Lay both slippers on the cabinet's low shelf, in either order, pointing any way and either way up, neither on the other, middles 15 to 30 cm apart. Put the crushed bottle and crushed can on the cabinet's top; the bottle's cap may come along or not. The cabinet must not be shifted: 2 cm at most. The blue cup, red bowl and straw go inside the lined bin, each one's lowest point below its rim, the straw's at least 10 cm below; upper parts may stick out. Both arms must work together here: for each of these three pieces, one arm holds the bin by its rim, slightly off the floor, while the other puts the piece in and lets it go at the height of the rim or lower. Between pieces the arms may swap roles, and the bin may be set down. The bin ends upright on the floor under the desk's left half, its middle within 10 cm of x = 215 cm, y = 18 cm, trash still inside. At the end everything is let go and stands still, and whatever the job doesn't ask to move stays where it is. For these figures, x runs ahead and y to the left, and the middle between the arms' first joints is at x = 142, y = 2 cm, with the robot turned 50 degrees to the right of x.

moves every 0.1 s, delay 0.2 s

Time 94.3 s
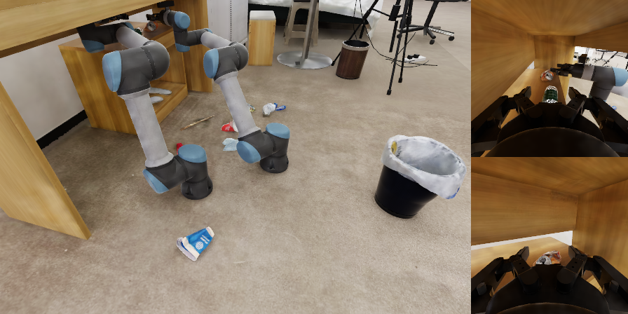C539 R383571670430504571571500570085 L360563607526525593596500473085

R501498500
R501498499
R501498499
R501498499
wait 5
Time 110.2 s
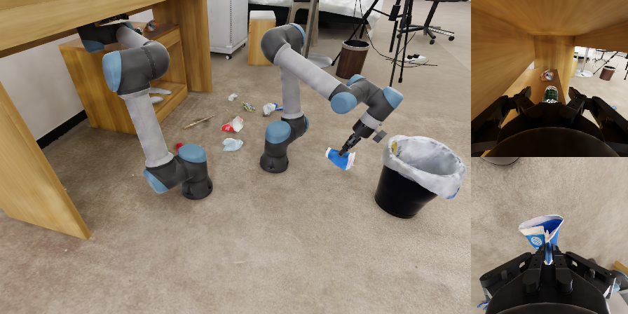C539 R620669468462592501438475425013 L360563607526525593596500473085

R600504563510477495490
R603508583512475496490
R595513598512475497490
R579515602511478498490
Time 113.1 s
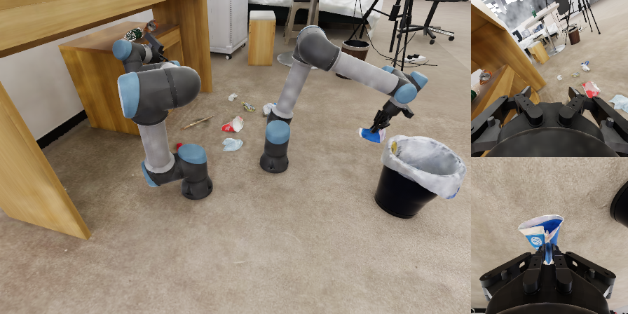C539 R677676524467594506483500401013 L425606569541540582567548443085

L503502498
hold
hold
hold
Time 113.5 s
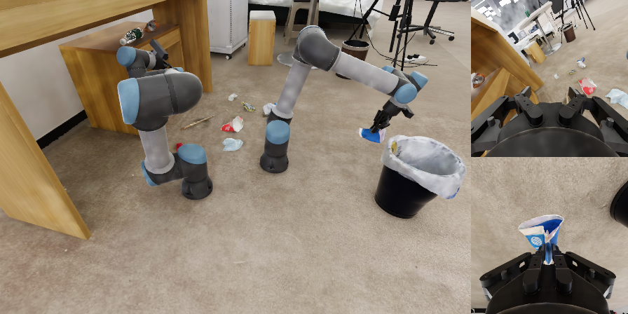C539 R677676524467594506483500401013 L427608567541540582565550443085

L504499501500502500500
L512495506499504500500
L525489512499508500500
L541482518498511500500
L556477521498515500500
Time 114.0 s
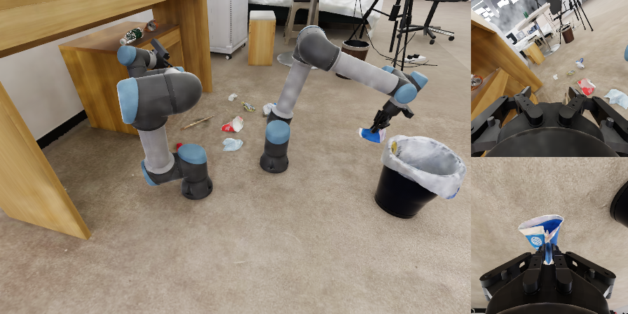C539 R677676524467594506483500401013 L431606569545541580562550439085

L570472522497519500500
L583468519497522500500
L596464513497525500500
L607460503496526501500
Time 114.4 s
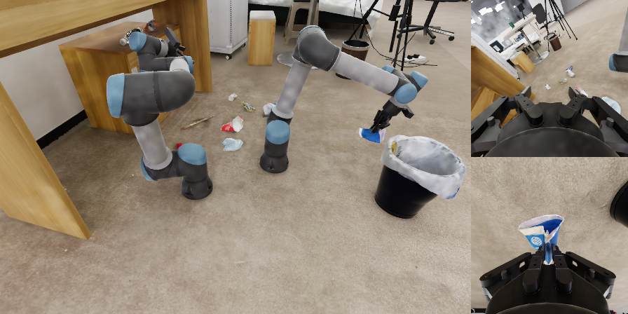C539 R677676524467594506483500401013 L454597576561543566547548426085

L614458492496528502500
L618456478496529502500
L619455464496531502500
L617454448496531503500
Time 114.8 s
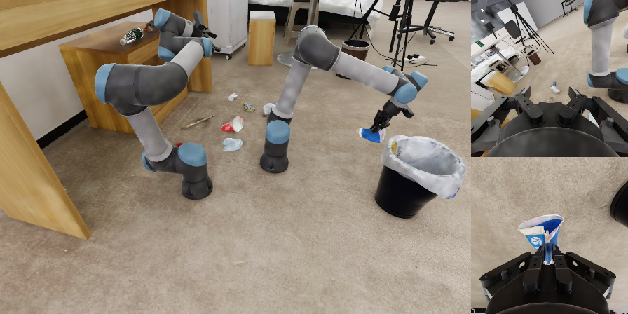C539 R677676524467594506483500401013 L494582575579547540518544412085

L612454434497532503500
L603456422497531503500
L591457413497531503500
L577459406498529504500
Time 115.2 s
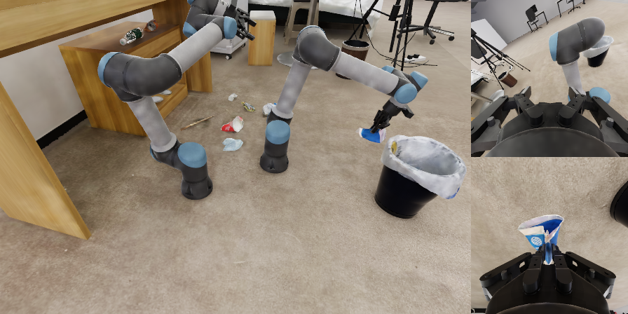C539 R677676524467594506483500401013 L535566553586551504481540410085

L563462403498528504500
L549466405499526504500
L537469410499524503500
L526473418500521503500
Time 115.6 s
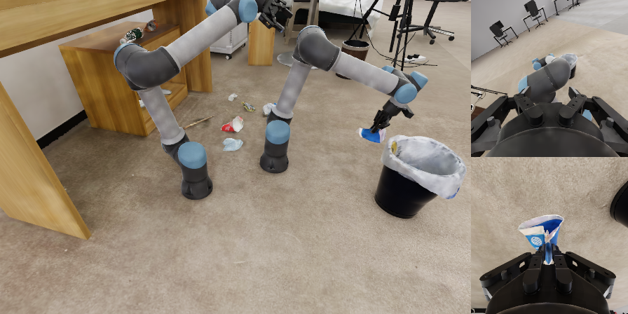C539 R677676524467594506483500401013 L560552519579554473449536422085

L517478428499518503500
L511482441500515503500
L506487457500511502500
L503492474500507501500
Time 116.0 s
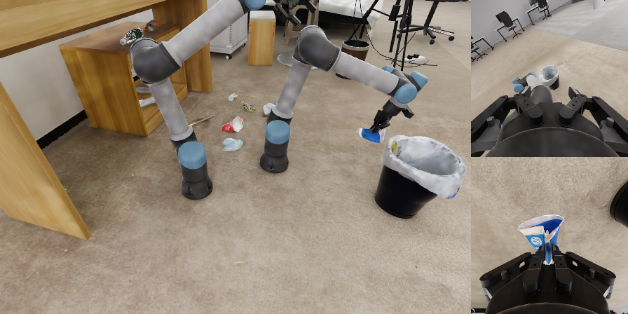C539 R677676524467594506483500401013 L568542490568557453429533438085

L501497489
L501500497
hold
hold
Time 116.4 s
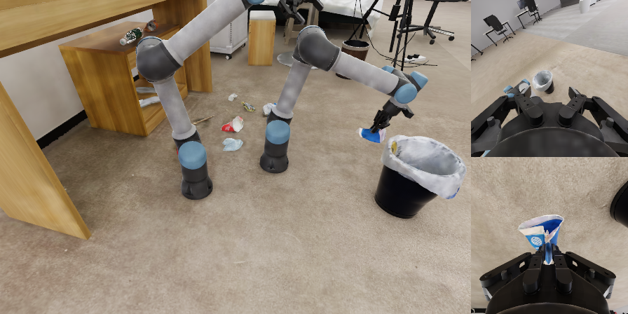C539 R677676524467594506483500401013 L568541485565557450426533441085

hold
L509505500501501501500
L530519500505503503500
L559541498511506506500
L587565491517510509500
L605587480522514512500
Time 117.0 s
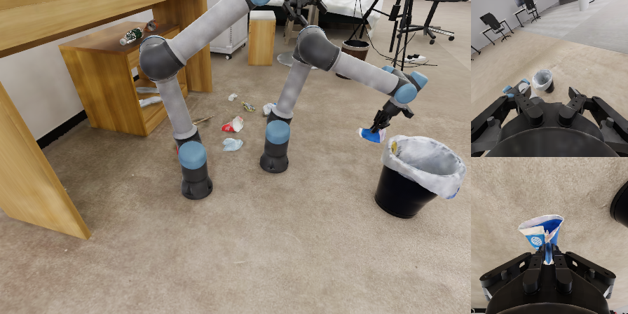C539 R677676524467594506483500401013 L578547485562562452423533445085

L614605466526519514500
L573572474518513509500
L571579466520516509500
L573594454523519510500
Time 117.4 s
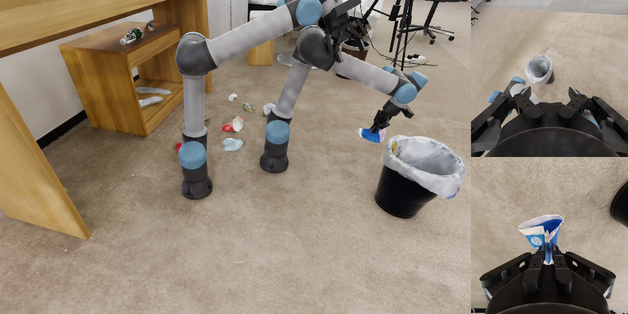C539 R677676524467594506483500401013 L615580476542583462410532471085

L564583458520517509500
L552582455519517508500
L547585451519518508500
L556606435524524510500
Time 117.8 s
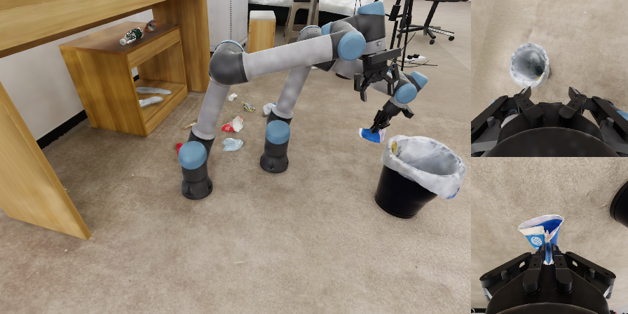C539 R677676524467594506483500401013 L638611461525595479403525500085

L538584448519519507500
L522553466513513504500
L508524485506506502500
L502506496
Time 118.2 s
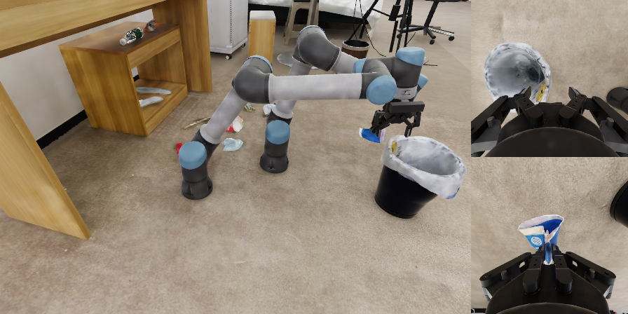C539 R677676524467594506483500401013 L651638444514599495404514525085

hold
hold
hold
hold
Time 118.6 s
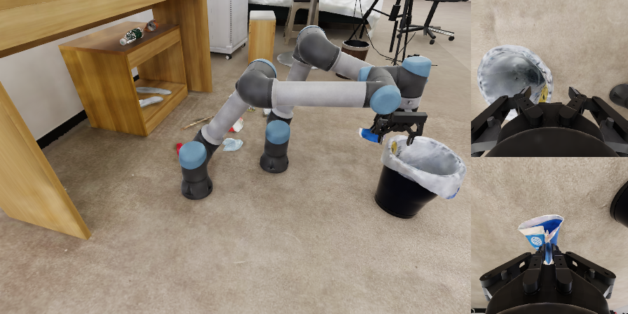C539 R677676524467594506483500401013 L652640443513599497405513527085

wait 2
L502505504500500500495
L504509508500500500495
L505513510
L504510508
L503512504
L502514501
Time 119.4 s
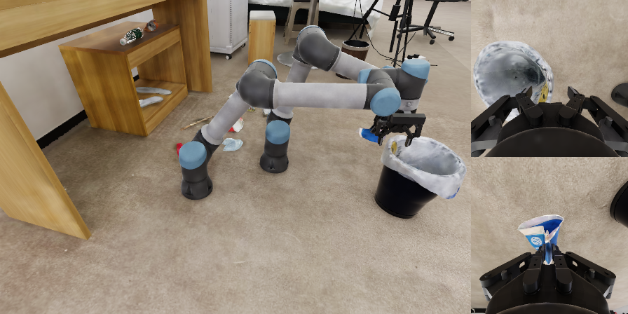C539 R677676524467594506483500401013 L653643446513599497405513527080

L502518500
L502518500
L502518500
L502518500
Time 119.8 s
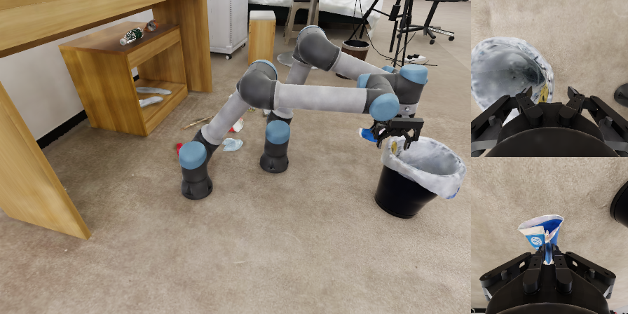C539 R677676524467594506483500401013 L654648446513599497405513527080

L502517500
L501513500
L501510500
L500506501500499500460
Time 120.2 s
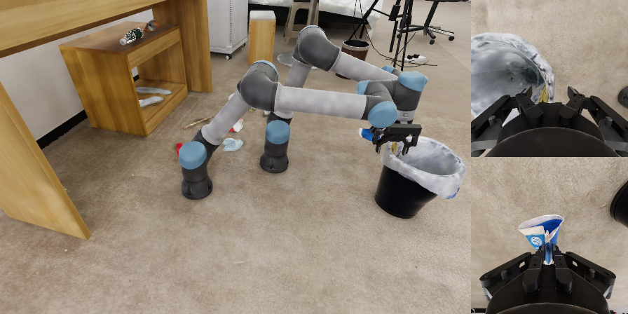C539 R677676524467594506483500401013 L654654445513599497405513527080

L500503501500499500460
L499502501500500500460
L500500501500500500460
L500500501500500500460
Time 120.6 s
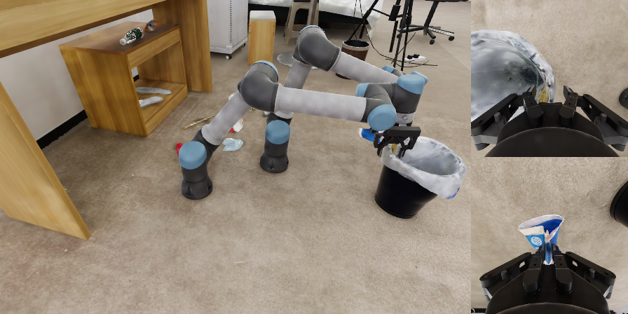C539 R677676524467594506483500401013 L655655445513599497404513526046

L500499501500500500465
L500500501500500500480
L500500501500500500493
L500500501500499500493
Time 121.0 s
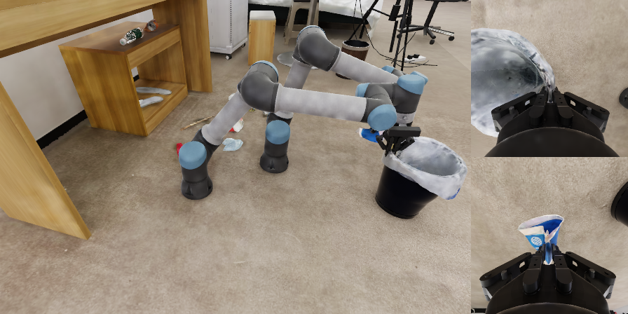C539 R677676524467594506483500401013 L655655445512599497405513527007

L500500501500499500493
L500499501
L500499501
L500500501
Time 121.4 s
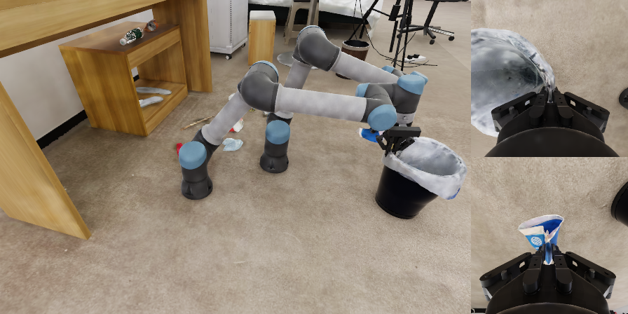C539 R677676524467594506483500401013 L655655445512599497404513526007

hold
L500485501
L500470501
L500458501
L500457500
L500472500
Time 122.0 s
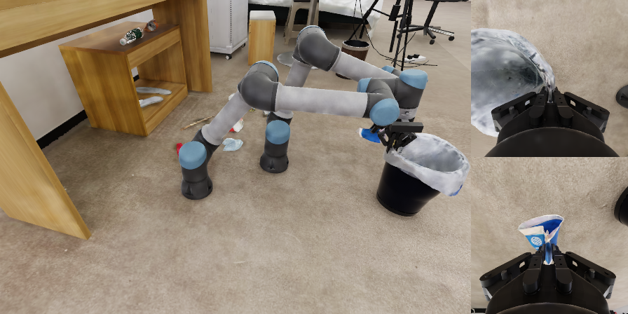C539 R677676524467594506483500401013 L654647445512599497404513526007

L501488500
L501500501
L501499500
hold
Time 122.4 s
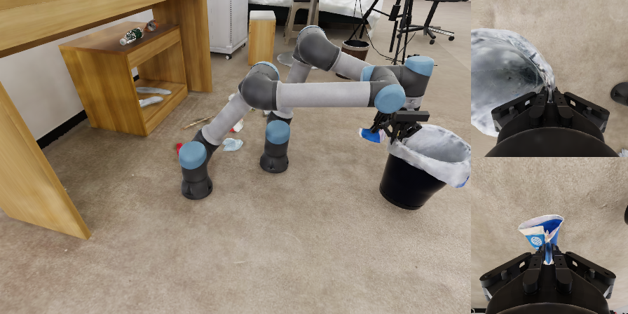C539 R677676524467594506483500401013 L654640445512599497404512526007

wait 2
L497495501
L488486504500501499493
L474471508500503499493
L457456513501504500493
L442445518501505500494
L427439523501505500494
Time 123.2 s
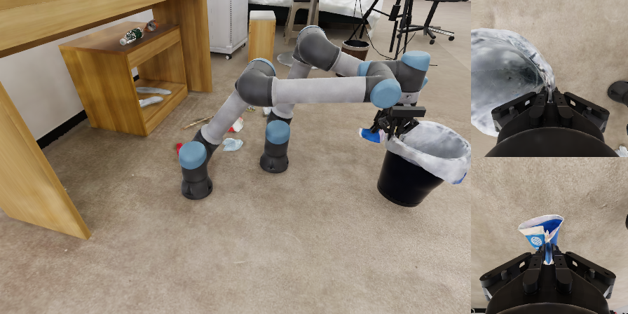C539 R677676524467594506483500401013 L647632448512599497405513529007

L413436526501506500493
L400436530502507501493
L389440533502507501493
L380448535502508501493
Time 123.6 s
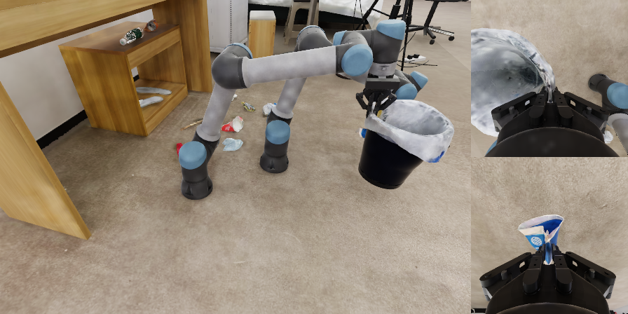C539 R677676524467594506483500401013 L613608457511599498408511537007

L374458537501508500493
L371469538502509501493
L371481538502508501493
L373493536502508501493
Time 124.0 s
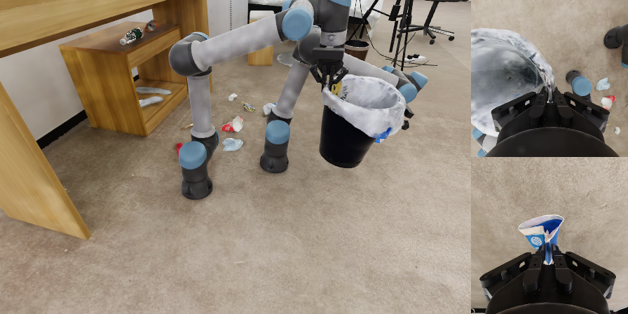C539 R677676524467594506483500401013 L568593470510600499412509546007

L380505534501508500493
L389513532501507500493
L400520529501507501493
L412524525502506501493
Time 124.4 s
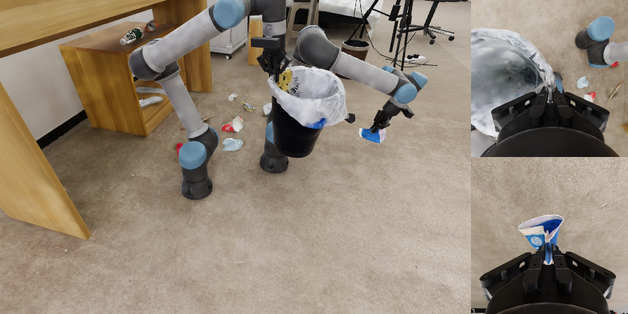C539 R677676524467594506483500401013 L530594480509600500416508554007

L427526521501506501493
L442524517501504501493
L458520512500503501493
L474513507
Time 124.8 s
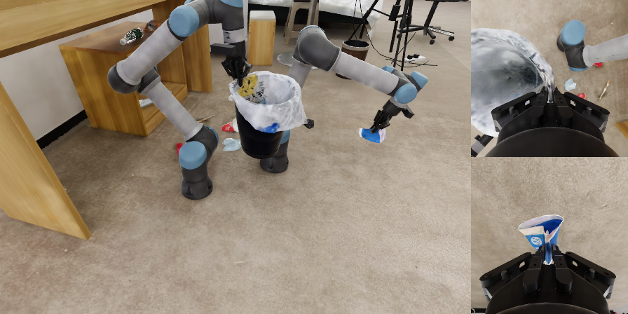C539 R677676524467594506483500401013 L502602488508600501420506560007

L488507503
L496502501
hold
hold
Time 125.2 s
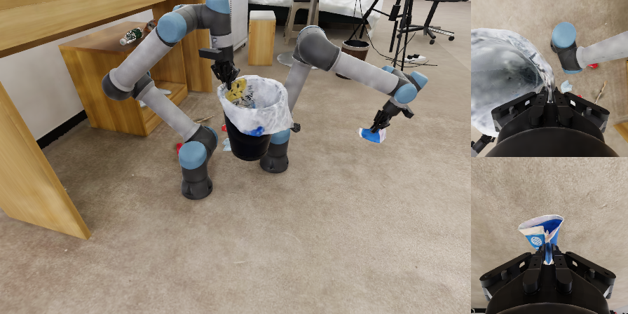C539 R677676524467594506483500401013 L495605490508600501421506561007

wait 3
L499502502500498500493
L496507507500491499493
L491513514500480499493
L486520520500469499493
L480525526499460499493
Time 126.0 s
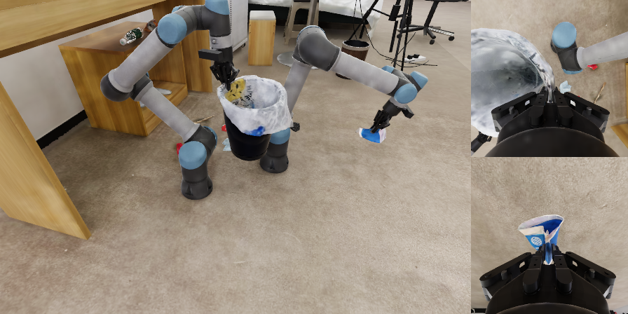C539 R677676524467594506483500401013 L493608493508600502412506548007

L475530529499453498493
L468534531499448497493
L464536529499445497493
L459538527499443497493
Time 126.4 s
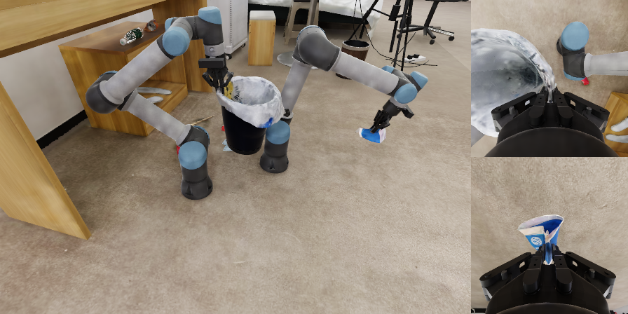C539 R677676524467594506483500401013 L485617501508600505400508499007

L457538523500443497493
L456538518500445497493
L457536514500449497493
L461532509500454497493
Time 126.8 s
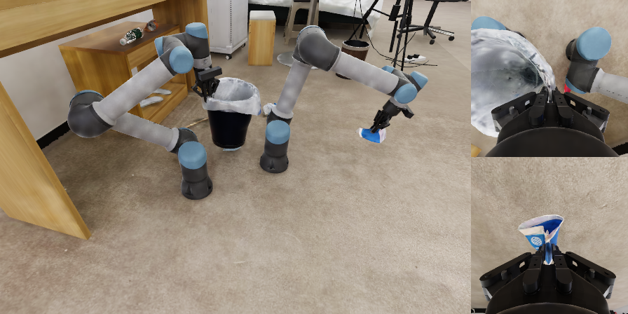C539 R677676524467594506483500401013 L469631510506599509425511435007

L467527506501462497493
L475520503501471498493
L484513502501482499493
L493505501500492500493
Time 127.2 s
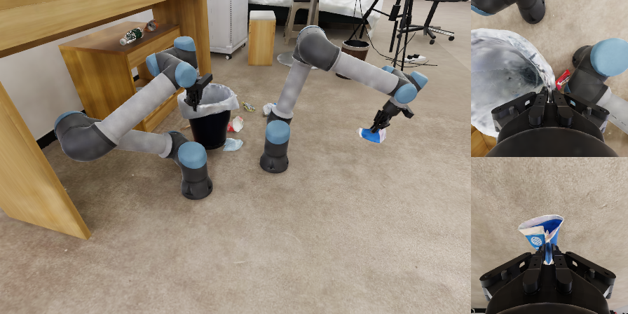C539 R677676524467594506483500401013 L457642512504599512467513407007

L498501501
hold
hold
hold
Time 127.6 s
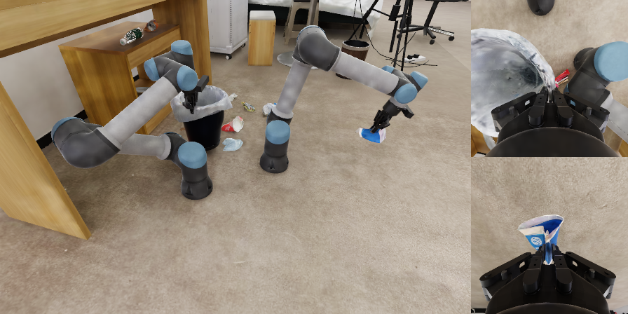C539 R677676524467594506483500401013 L455643512503599512473513404007

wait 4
R499498505499499500490
R495491518498498499490
R488481537496497498490
R479470556494495495490
R467462572492493493490
R454455582492492491490
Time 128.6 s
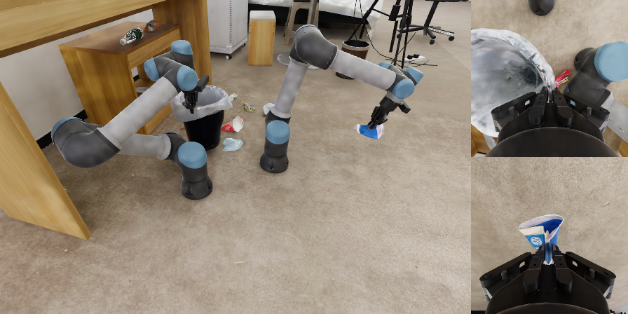C539 R673671534468595501486497401013 L455643512503599513473513404007

R440450587492492490490
R426447587493492488490
R414446582495491487490
R403446572497491486490
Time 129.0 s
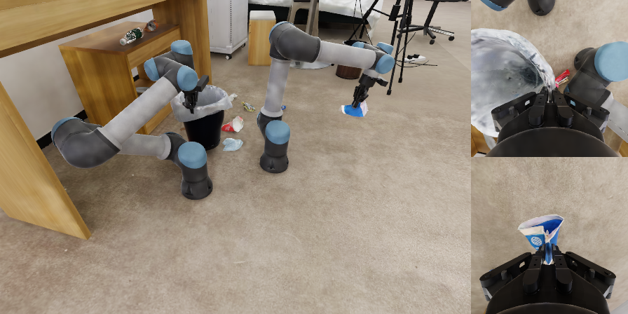C539 R649652568483598488496487401013 L455643512503599513473513404007

R396448560499491485490
R393451545501491485490
R394455531503492486490
R400460517504492488490
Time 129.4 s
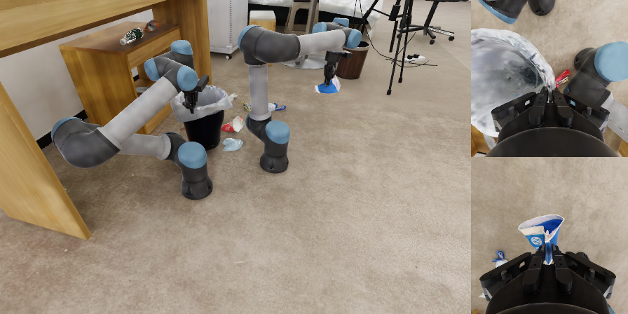C539 R612633589502599487505487401013 L455643512503599513473513404007

R410465507505493489490
R422471498505494491490
R437477493505496493490
R453484491504497495490
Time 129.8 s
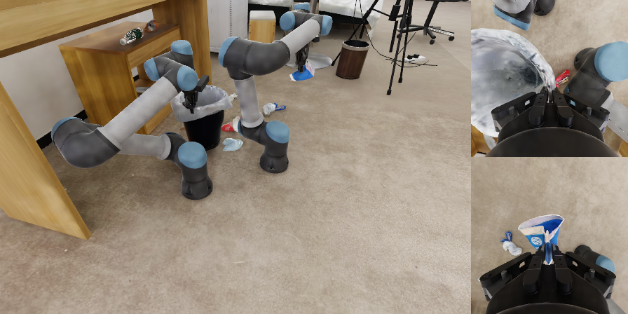C539 R584622591515599493511491401013 L455643512503599513473513404007

R472490494503497497490
R487496496
R496499498
R498500499
